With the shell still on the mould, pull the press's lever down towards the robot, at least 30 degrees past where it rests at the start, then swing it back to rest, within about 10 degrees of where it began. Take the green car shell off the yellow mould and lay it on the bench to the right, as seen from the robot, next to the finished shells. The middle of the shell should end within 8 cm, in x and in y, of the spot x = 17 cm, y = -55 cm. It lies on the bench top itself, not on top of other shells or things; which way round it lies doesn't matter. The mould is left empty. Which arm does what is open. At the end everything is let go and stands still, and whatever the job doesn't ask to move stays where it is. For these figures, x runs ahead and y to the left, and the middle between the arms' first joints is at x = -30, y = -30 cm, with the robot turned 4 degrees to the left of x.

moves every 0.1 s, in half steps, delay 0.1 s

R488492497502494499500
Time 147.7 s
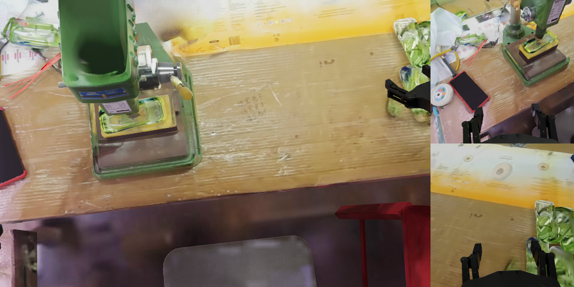C576 R593707336470558576593501537073e603698213 L411677265522559578596501472073e434667150

R475486493506490500500
R446470486513478500500
R423458479519468499500
R406446472523460499494
R395442467523456499494
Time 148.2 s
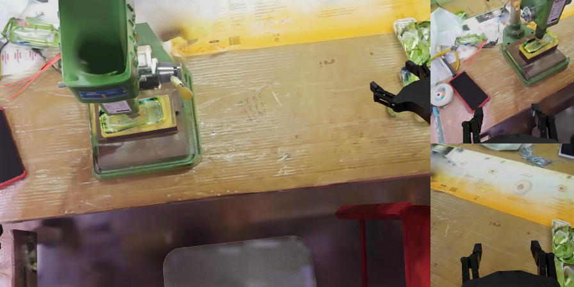C576 R577697333453548574582493557071e605697211 L411677265522559578596501472073e434667150

R391440468526456497493
R391440468526456497500
R391438468526454497495
R392434470528454498500
R391434472527456500495
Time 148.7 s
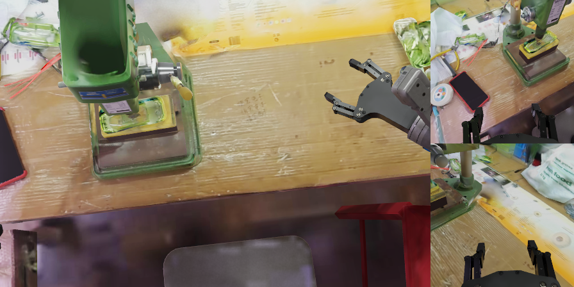C576 R548681324425533558553475581062e608696216 L411677265522559578596501472073e434667150

R390436470527456500500
R390436470528454498495e522482575
R392434470528454498500e523476590
R395438473528456496495
R392436470528454498500
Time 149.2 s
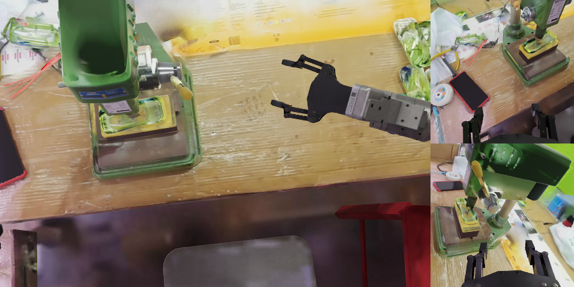C576 R520665316407523530517454587055e610692234 L411677265522559578596501472073e434667150

R400438473525458499500
R411442476523464499500e489458595
R438460484517474499500e506458571
R462478493511484497500
R484490499504494499500
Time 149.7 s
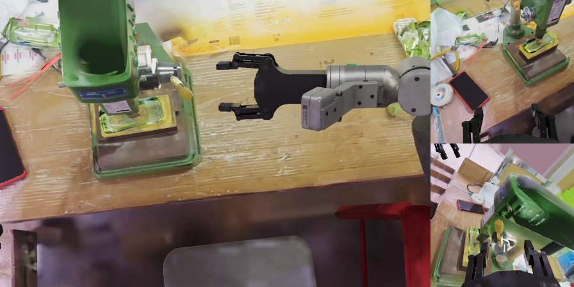C576 R501654310402520506493439579054e607686253 L411677265522559578596501472073e434667150

R494496498
hold
hold
R488506499500500500494
R476514497500498500494
R454524495498498499488
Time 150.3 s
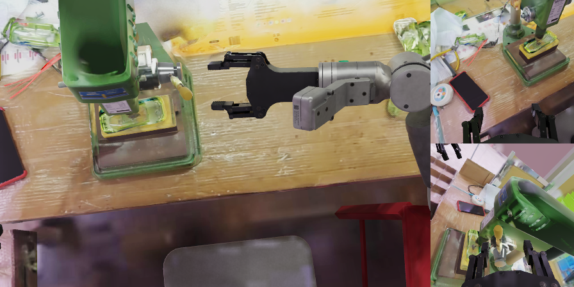C576 R498655310402520505492439579049e605685255 L411677265522559578596501472073e434667150

R439530495498498499491e484498512
R448522493498498499489e490494514
R465514498501498498493
R483504501500500500469
R496498501500500500472
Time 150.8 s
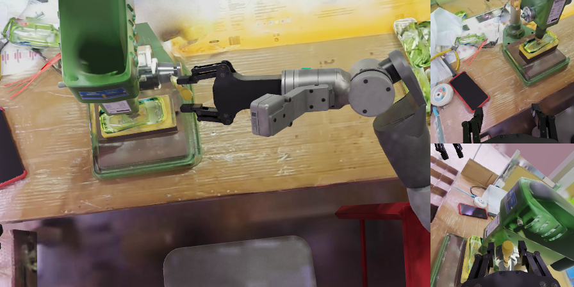C576 R487659309402521504491440579024e602685257 L411677265522559578596501472073e434667150

R499498502500500500484
R499500502500500500493
R500500500500500500493
R500500500500500500493
R502504494506500502490
R501510488514500502490
R502520480524500503490
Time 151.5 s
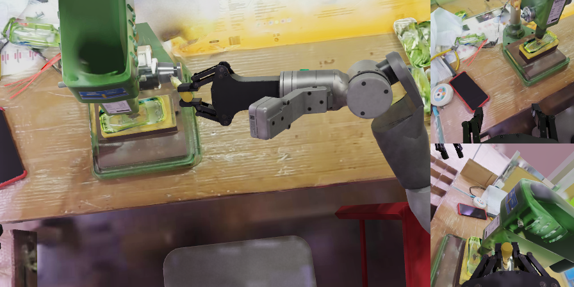C576 R488660308402520505491436576015e603686255 L411677265522559578596501472073e434667150

R503526474532500503490
R505534470536500504490
R505538470538500505490
R503542474538502505490
R503542476538502507490
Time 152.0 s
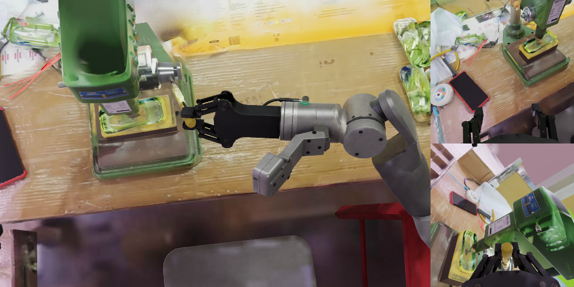C576 R488669301402514511493413549015e609689245 L411677265522559578596501472073e434667150

R501540482532500505490
R502536486528500504490
R501526490520500504490
R502518494512502501490
R501510498
